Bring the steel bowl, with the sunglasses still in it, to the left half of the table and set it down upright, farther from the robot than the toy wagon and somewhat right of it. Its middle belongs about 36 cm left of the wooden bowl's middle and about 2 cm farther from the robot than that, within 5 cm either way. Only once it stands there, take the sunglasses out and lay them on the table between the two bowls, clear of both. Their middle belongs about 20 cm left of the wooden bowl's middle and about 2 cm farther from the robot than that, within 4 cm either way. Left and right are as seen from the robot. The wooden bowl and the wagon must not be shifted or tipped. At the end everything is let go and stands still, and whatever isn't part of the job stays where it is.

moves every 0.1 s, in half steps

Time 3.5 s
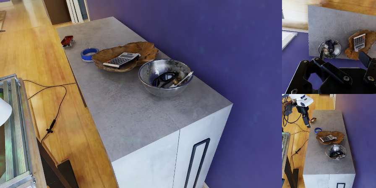C539 R475514356515598516443495582088e350436312

R521522503501500503500
R540544504503498508500
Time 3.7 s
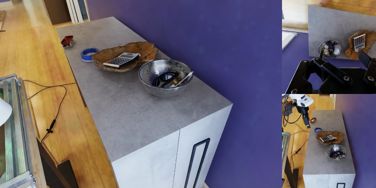C539 R475515356515598516444495582088e351435312

R544546506504498506500
R556556507505496509491
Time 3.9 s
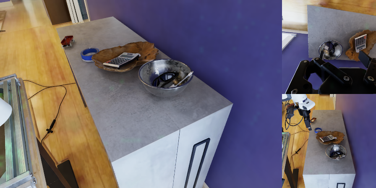C539 R477518355513598516444494583088e354433313

R568558511505496509491
R576562512506494512494
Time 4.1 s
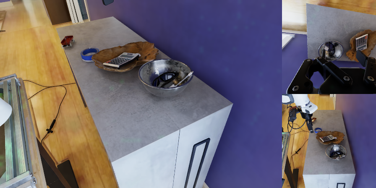C539 R481524356511598517444491582079e362430314

R564546511503496508500
R569548509503496508495
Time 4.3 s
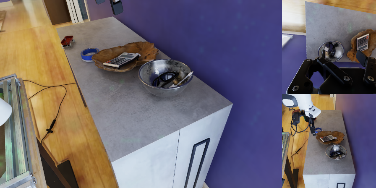C539 R485529357508598518443490582078e369427316

R573552510505496509495
R580560509506494510500
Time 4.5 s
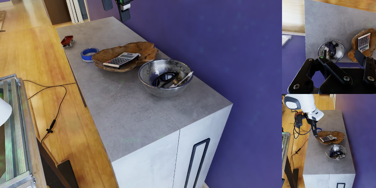C539 R489532357505598519443487581073e376425319

R568548506503496508500
R571552505501496507495
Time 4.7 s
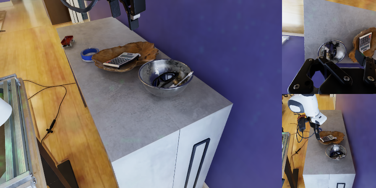C539 R492537358503598520443485581073e384424322

R573554509503496508495
R582562510505494509500
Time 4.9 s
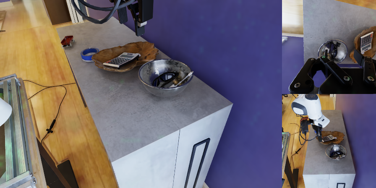C539 R495539358501598521443483580068e389423324

R569548504502496505500
R574554502500496504494
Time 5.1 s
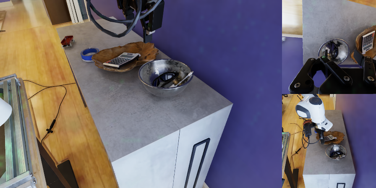C539 R500545359497597522443480580068e398423330

R577558506502496505494
R582564509503496508500
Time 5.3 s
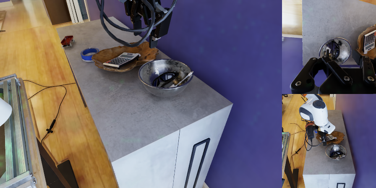C539 R504549360496597523443478579062e405424335

R570552502502496505500
R570556502501494507495
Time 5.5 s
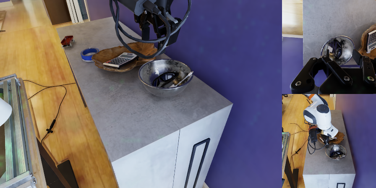C539 R508552360495597524443478579062e410425339

R570558507502494510495
R576562508504494511500
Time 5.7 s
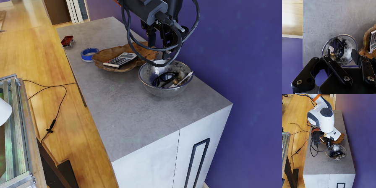C539 R512557360492597524443476579057e418428345

R564548504503494508500
R568554502503494508495
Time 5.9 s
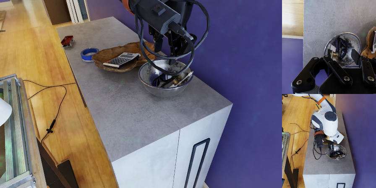C539 R515561361490597524443475578057e423431348

R570558507504494511495
R573560509506494510500
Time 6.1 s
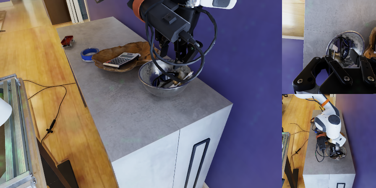C539 R520566361487596524443473578052e429435352

R564550506505496509500
R559548506505496507494
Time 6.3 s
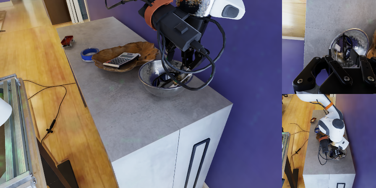C539 R524570361485596524443472577051e435439354

R552540507505496507494
R548532510506496505500
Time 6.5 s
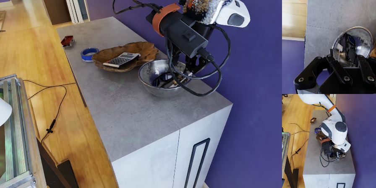C539 R526573361483596524444471577046e439443356

R544526510506496505500
R538522509507496503500
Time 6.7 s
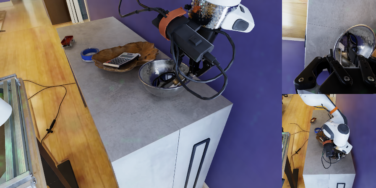C539 R529575361482595524444470577046e442446357

R534518508507498503500
R530514508507498503500
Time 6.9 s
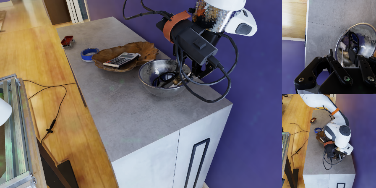C539 R530577361481595525444469577046e444448357

R528512507507498503500
R527510509506498501500
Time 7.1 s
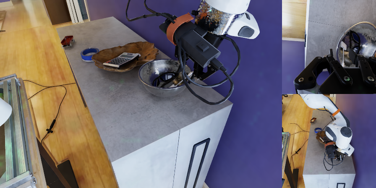C539 R531578362480595525444468576046e445449357

R525510508506498501500
R521508508506498501500
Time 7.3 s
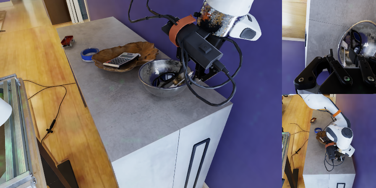C539 R533579362480595525444468576046e446451357

R516502508506498501500
R513500506506498501500
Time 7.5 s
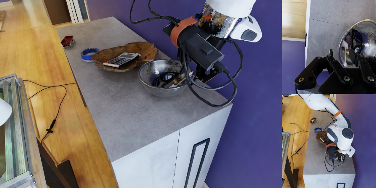C539 R533580362479595525444468576046e447451357

R511496505506498501500
R510496507506498501500
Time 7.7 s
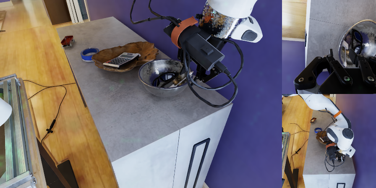C539 R533580362479595525444468576046e447452357

R510494507507498499500
R509496504
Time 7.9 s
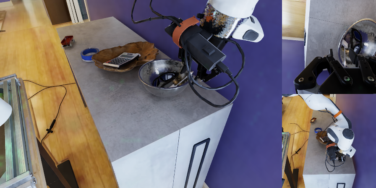C539 R534579362479594526444466575046e448452357

R505498503
hold
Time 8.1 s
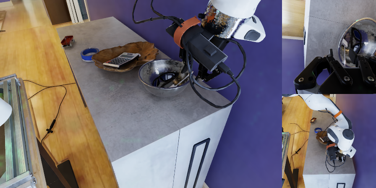C539 R534579362479594527443466575046e448452356

hold
hold
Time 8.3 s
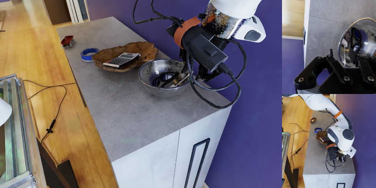C539 R535579362479594528443465575046e448452356

hold
hold
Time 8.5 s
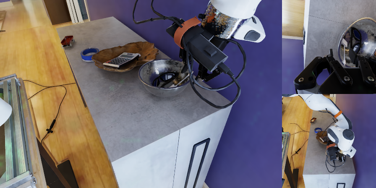C539 R534579363479594528443465575046e448452356

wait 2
R499522511
R499544524
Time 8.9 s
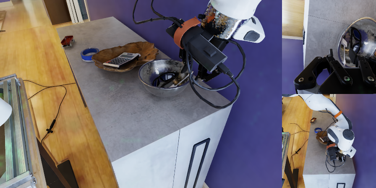C539 R534580363479594528443465575046e448453357

R497566530
R497580530
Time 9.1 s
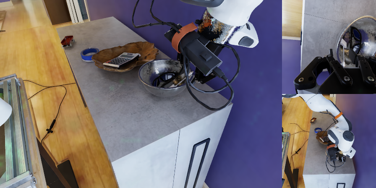C539 R533585366478593529444464574046e450454358

R497576521
R498564513
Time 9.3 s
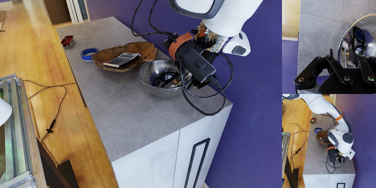C539 R532591368478593528444464574046e451457359

R503548508
R504536506
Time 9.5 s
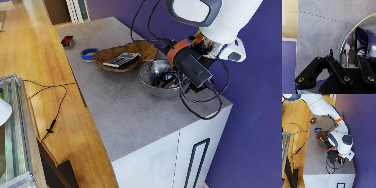C539 R531594369477593528444464574046e452459360

R507522503
R509512500
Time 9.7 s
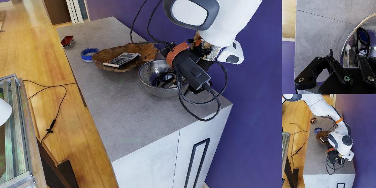C539 R531596370477593528444464574046e453460360

R510506498
R508502497
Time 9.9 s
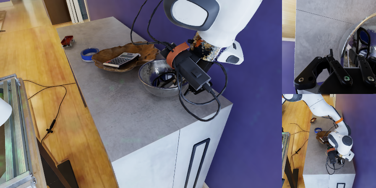C539 R531596370477593528444464574046e453460360

R508502497497500496460
R505502498499500497460
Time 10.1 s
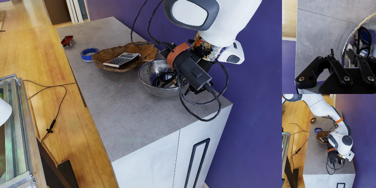C539 R532596370479594528443465575038e453460360

R503502499498500499460
R501502498498500499468
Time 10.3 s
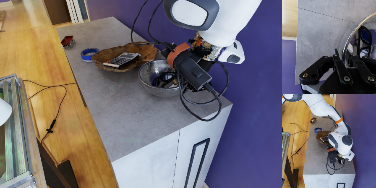C539 R532596370479594528443465575022e453460360

R499502497500500500478
R499502497500500500488
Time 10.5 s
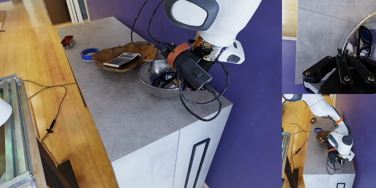C539 R532596370479594527443465575009e453460360

R499500497500500500492
R499500497500500500492
R499500497500500500492
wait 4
R498498499
R498496499
R498478499501500503492
R498458499505500504492
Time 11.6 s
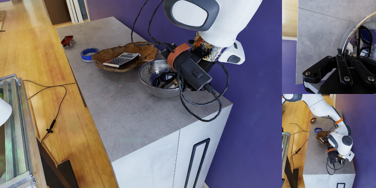C539 R533596369479594528443465575009e453460360

R497432501506500505492
R495408502505500507492
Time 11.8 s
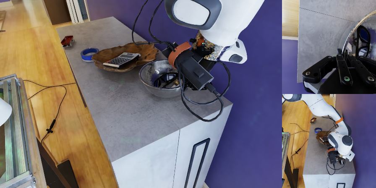C539 R533594369479594529444465575009e453459359

R491378505505498507492
R488356506504498506492
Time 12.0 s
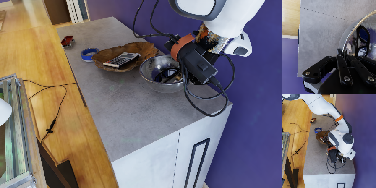C539 R534588369479593530443463573008e451456358

R486382506502500505492
R482418505499502506492
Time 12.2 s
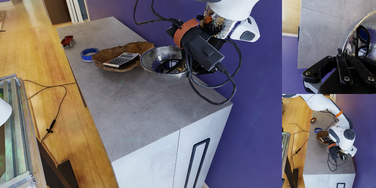C539 R535579369480593531442463572008e449453356

R476454504498504508492
R471478501497504510492
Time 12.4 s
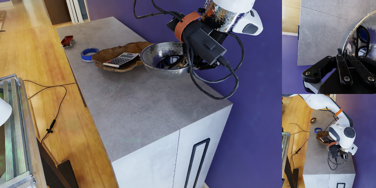C539 R535577369480593531442463572008e448451356

R471484500497502510492
R475482501498502508492
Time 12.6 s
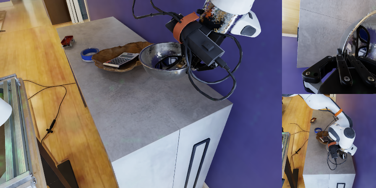C539 R534578369479593531443462573008e448451356

R481480502497502505492
R488480503
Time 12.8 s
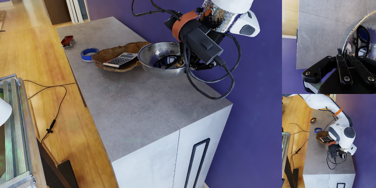C539 R533577369477592531444462573008e447451356

R492484503
R495492502
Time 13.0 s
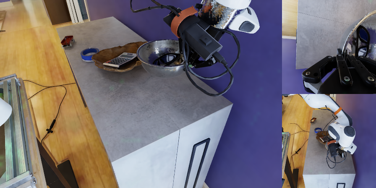C539 R532575369477592531444462574008e446450356

hold
R501504498
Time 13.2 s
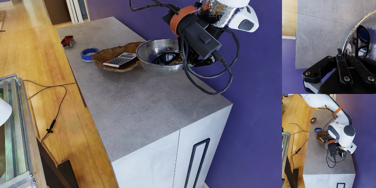C539 R532574370477592531444462574008e446449356

R503506499
R504504500
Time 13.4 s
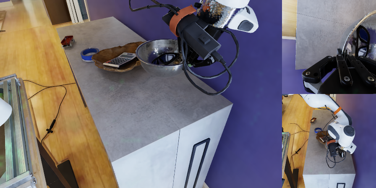C539 R531575369476592531444461574008e446449356

R504504500
R504504500
R504504500
R504504500
R504504500
R504504500
R504504500
R504504500
R504504500
R504504500
R504504500
R504502500
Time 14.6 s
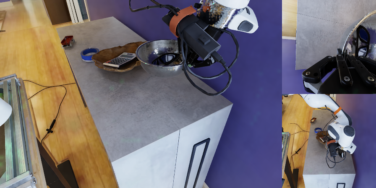C539 R532575369477592530444462574008e446449356

R504502500
R504500500
R504500500
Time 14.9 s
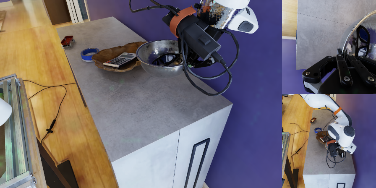C539 R532575369477592530444462574008e446450356

hold
hold
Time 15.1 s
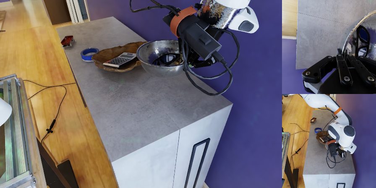C539 R532575369477592530444462574008e446450356

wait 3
R484486524
R471472546
